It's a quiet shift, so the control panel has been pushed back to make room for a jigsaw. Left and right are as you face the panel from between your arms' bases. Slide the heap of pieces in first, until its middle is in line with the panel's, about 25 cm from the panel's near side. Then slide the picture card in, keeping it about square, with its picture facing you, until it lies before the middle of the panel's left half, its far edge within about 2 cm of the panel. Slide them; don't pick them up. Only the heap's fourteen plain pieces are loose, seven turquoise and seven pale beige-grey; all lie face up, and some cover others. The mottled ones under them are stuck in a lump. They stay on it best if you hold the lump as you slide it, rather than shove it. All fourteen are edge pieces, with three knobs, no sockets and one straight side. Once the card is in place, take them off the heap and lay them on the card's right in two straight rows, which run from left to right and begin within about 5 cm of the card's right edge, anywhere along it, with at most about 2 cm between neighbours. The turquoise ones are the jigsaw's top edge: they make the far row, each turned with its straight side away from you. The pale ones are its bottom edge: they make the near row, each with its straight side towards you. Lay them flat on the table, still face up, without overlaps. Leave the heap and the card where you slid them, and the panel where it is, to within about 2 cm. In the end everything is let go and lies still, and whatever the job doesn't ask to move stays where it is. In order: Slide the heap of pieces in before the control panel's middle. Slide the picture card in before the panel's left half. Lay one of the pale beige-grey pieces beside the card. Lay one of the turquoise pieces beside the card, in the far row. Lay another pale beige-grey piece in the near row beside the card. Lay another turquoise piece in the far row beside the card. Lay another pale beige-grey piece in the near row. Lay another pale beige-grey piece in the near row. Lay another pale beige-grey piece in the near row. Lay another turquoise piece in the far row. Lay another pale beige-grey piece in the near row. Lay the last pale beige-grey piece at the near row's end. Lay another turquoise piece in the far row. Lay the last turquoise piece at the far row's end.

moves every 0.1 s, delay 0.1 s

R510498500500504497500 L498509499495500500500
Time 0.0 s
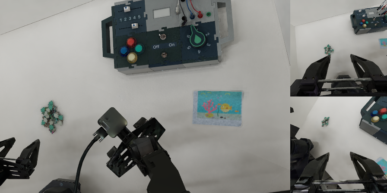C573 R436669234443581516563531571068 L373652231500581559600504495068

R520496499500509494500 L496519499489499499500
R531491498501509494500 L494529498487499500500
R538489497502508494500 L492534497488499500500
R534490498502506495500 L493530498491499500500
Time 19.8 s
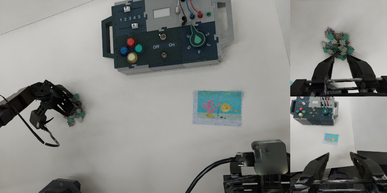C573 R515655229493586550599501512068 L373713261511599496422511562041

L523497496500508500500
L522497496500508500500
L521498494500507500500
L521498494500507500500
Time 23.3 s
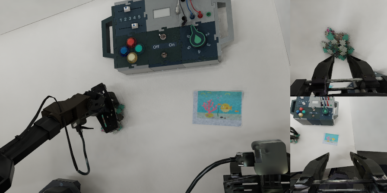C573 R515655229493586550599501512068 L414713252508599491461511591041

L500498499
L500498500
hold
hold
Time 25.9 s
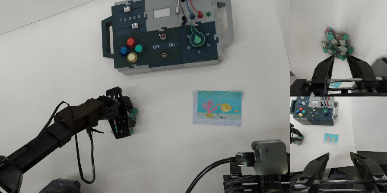C573 R515655229493586550599501512068 L427711248510599492476511597041

L519503497500505500500
L520503497500505500500
L519502497500505500500
L519502496500505499500
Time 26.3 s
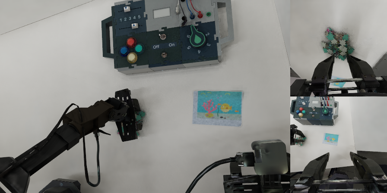C573 R515655229493586550599501512068 L433711246510599491482511598041

L519503496500505499500
L520502496500505500500
L520502496500505500500
L520502495500505499500
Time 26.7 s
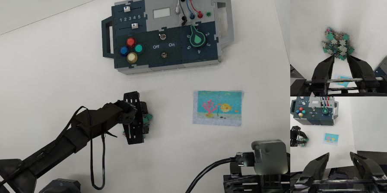C573 R515655229493586550599501512068 L439711244510599490489511599041

L520502495501505499500
L520502494500505499500
L519502494500506500500
L519502494500506500500
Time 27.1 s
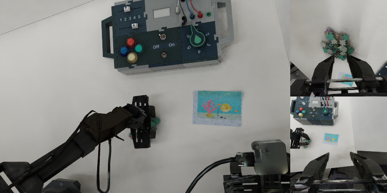C573 R515655229493586550599501512068 L445711241509599489496511599041

L520501493500505499500
L520501493501505499500
L519502492500505500500
L520502491500505500500
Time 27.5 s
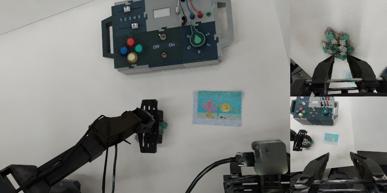C573 R515655229493586550599501512068 L451711237509599489502511599041

L519502491500505499500
L519502491500505499500
L519502491500505499500
L520501490500505499500
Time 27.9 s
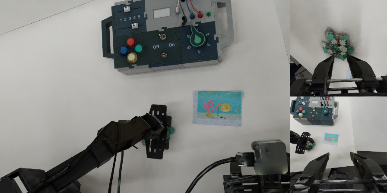C573 R515655229493586550599501512068 L456711233509599488509511599041

L519501489500506500500
L519502489500506500500
L518502489500505499500
L517501491501504499500
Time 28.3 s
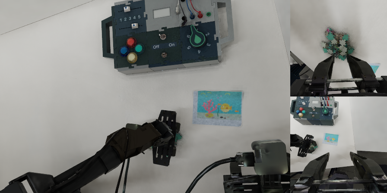C573 R515655229493586550599501512068 L461712229508599487515512598041

L514501495501503499500
L512501496
L510501497500502499500
L510501496
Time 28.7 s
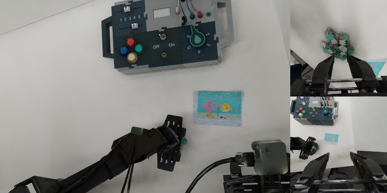C573 R515655229493586550599501512068 L465711226508599487519511598041

L510502496500502500500
L511501496500502499500
L509501498
L508502498500502500500
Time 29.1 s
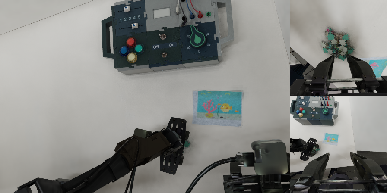C573 R515655229493586550599501512068 L467712224507599487521511597041

L509501499
L508501500
L505501501
L504501502
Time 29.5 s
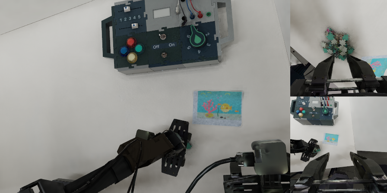C573 R515655229493586550599501512068 L468712223507599486523512597040

L504501503
L504501502
L504501503
L503501501
hold
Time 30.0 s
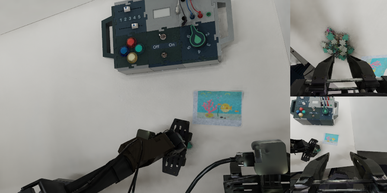C573 R515655229493586550599501512068 L468712224507599487523512597040

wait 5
L500500500
L501501501
L501501500501500501500
L499502499
L500502499
L500503500500501501500
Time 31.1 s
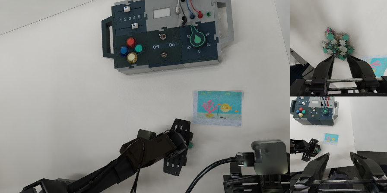C573 R515655229493586550599501512068 L469712224506599488522511597040

hold
L500502499500501502500
L499502500
L499502500
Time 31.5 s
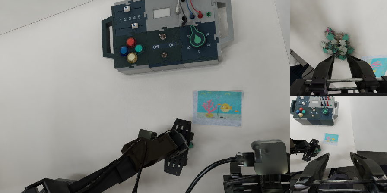C573 R515655229493586550599501512068 L469713224505599488523511597040

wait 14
L499501499
L499501500500499501500
hold
hold
L500500500500500500508
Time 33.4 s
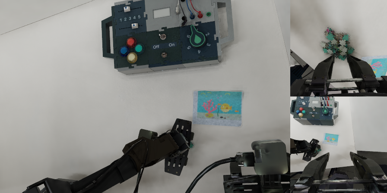C573 R515655229493586550599501512068 L469713224504599488523511597040

hold
hold
hold
hold
L500501500500500500514
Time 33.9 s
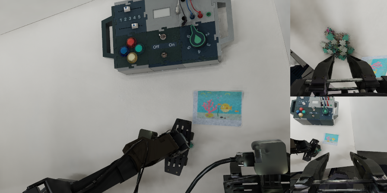C573 R515655229493586550599501512068 L469713224504599488523511597041

hold
L500500500501500500496
L499501501500500500489
L499501500500500500493
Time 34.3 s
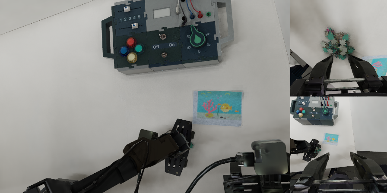C573 R515655229493586550599501512068 L469713224504599488523511597043

hold
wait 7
L500500500500500500507
L499500499500500501507
L499500500500500501505
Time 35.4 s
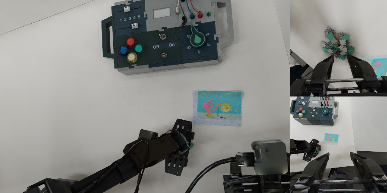C573 R515655229493586550599501512068 L469713224504599488523511597047

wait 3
L501499501
L500498501
L500495502
L500493501
L501488502
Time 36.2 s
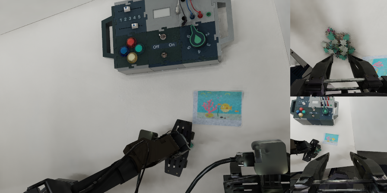C573 R515655229493586550599501512068 L468713223503599487523512597049

L502483502
L503475503
L505469504501499497500
L504476504
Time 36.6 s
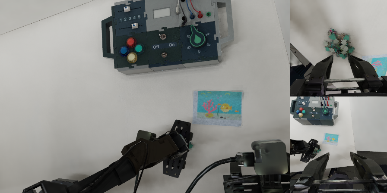C573 R515655229493586550599501512068 L468709223502599487523513596049

L504484504
L504491503
L504491503
L503492504
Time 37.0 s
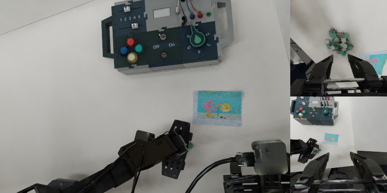C573 R515655229493586550599501512068 L468707223502599487523512596049

L504492503
L503493504
L502496502
L502498502
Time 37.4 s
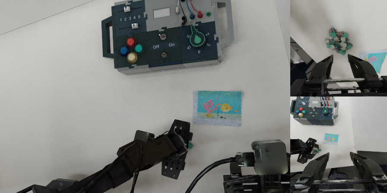C573 R515655229493586550599501512068 L468705223503599487523512597049

L502499501
L502499502
hold
hold
hold
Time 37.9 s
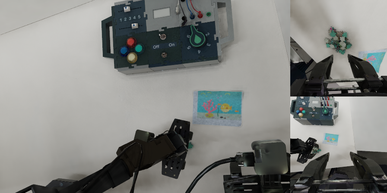C573 R515655229493586550599501512068 L469705224504599488523511597049

hold
hold
L500500499502524498481
L500500500503547495481
L500500499504560494489
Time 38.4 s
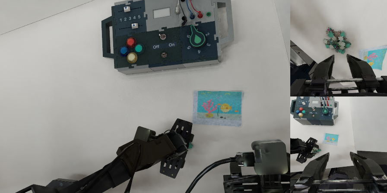C573 R515655229493586550599501512068 L469704224504599488548509587031

L500500499504562494500
L500501500504562494500
L500501499504563494500
L500501500504563494500
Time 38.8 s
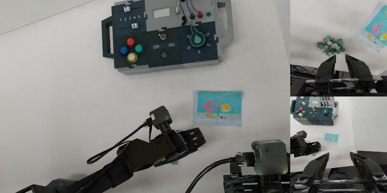C573 R515655229493586550599501512068 L469704224504599488597500526030

L500501499504563494500
L507498509507545494500
L513495517510527494500
L520493526511517494500
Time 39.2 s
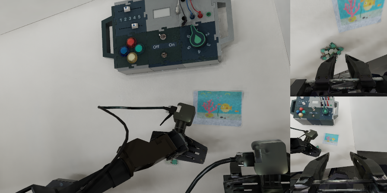C573 R515655229493586550599501512068 L470703226505600492594493467030

L524491531511514494500
L521493528509511496500
L520498529509511497500
L520501530509511497500
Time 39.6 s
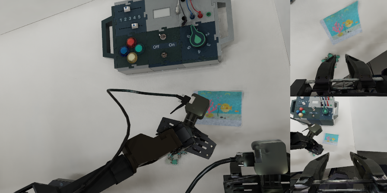C573 R515655229493586550599501512068 L478699236512599503588491453030

L520501529509511497500
L518505526509511497500
L515508522509510498500
L513510517508509498500
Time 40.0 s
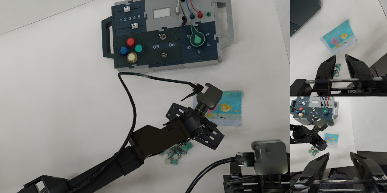C573 R515655229493586550599501512068 L484699245517598511581493442030

L511509514506507499500
L508507510505506499500
L506507508505506499500
L505508508506506499500
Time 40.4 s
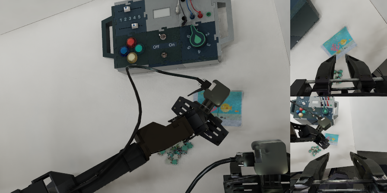C573 R515655229493586550599501512068 L487700248519597515577495437030

L505509507506506499500
L505511506506507499500
L505512503506507500500
L503511502504506500500
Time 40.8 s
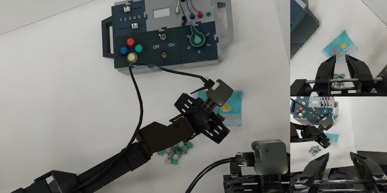C573 R515655229493586550599501512068 L489701252523595522573498432030

L500511499502504501500
L499510497501503502500
L498510496500503502500
L498509496
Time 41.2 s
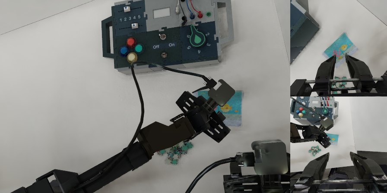C573 R515655229493586550599501512068 L490702253524594523572499430030

L499508496
L499507496
L499505497
L499502498
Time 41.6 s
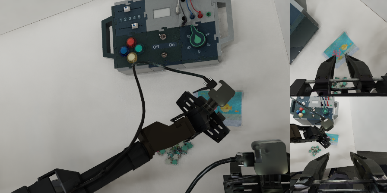C573 R515655229493586550599501512068 L489703253523595523571500429030

L501502498
L501501498
hold
hold
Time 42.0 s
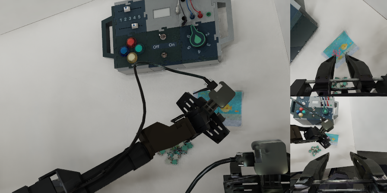C573 R515655229493586550599501512068 L489704252523595522570500429030

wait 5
L503506501
L504513503
L506514504
L507505505
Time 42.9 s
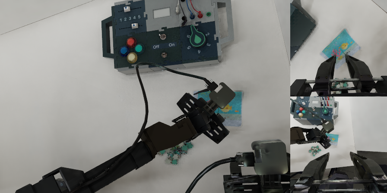C573 R515655229493586550599501512068 L489709252521595521570500429030

L507503505
L507502505
L506504504
L506502505
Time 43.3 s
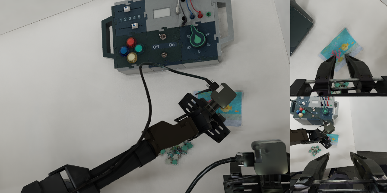C573 R515655229493586550599501512068 L489711252521595521570500428030

L506501504
L506501504
L505501504
L506499505
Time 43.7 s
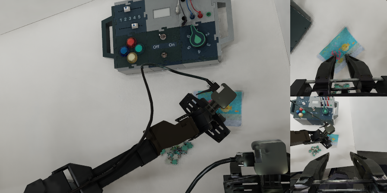C573 R515655229493586550599501512068 L490713252522595521570500428030

L505500504
L504500503
L503500503
L504500503
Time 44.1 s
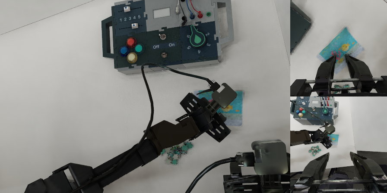C573 R515655229493586550599501512068 L490713252522595522569500428030

L503501502
L503501502
L502500502
L502500501
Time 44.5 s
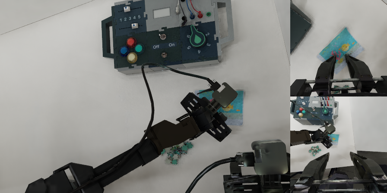C573 R515655229493586550599501512068 L491713253523595522570500428030

hold
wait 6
L495501501
L491502502
L484503503500499500500
